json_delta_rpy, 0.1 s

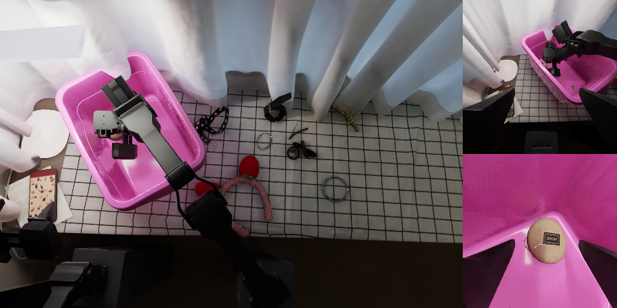R 409 218 50, 11 60 -79, 98 8 20, 85. L 153 231 339, 73 1 -68, 1 -100 0, 86. Camera 121 -125 859, 28 1 -96, 6 -100 0

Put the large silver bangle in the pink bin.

{"right": {"position": {"x": -7.2, "y": -15.3, "z": 22.0}, "rotation": {"roll": -1.1, "pitch": -0.1, "yaw": -2.1}, "grip": 0.98}}
